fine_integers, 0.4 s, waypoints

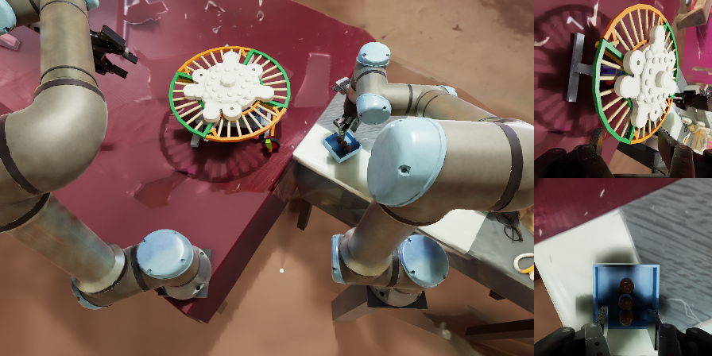R 444 -190 100, 0 0 -100, 55 -83 0, 43. L 460 439 351, 0 -71 -71, 7 -71 70, 60. Camera -198 44 975, 47 3 -88, 3 -100 -1
44388,-18954,10035,30070,9089,21,4316,45984,43916,35116,23564,831,-322,6017

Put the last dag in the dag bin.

44478,-18958,12862,30053,9106,76,5483,45951,43953,35123,23563,833,-322,6076
